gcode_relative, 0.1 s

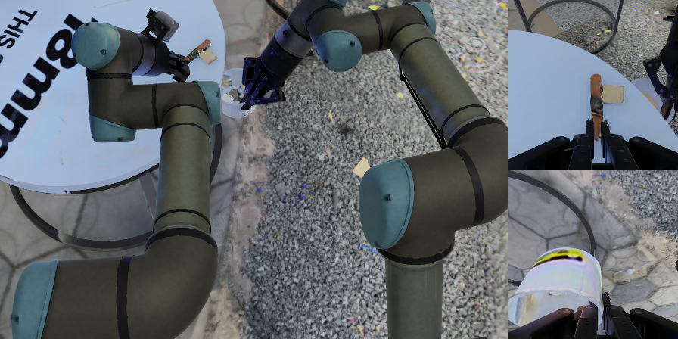R 641 68 441, -27 59 -76, -93 -37 4, 7. L 714 190 529, 34 -43 -84, -81 -59 -3, 10. Camera 2 173 1655, 37 -7 -93, -19 -98 0

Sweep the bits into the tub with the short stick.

T1 G91 G1 X0.0 Y0.0 Z0.0 A0.0 B0.0 C0.0 S0.0
T2 G91 G1 X-4.7 Y-3.1 Z-0.2 A0.0 B0.0 C0.0 S0.0
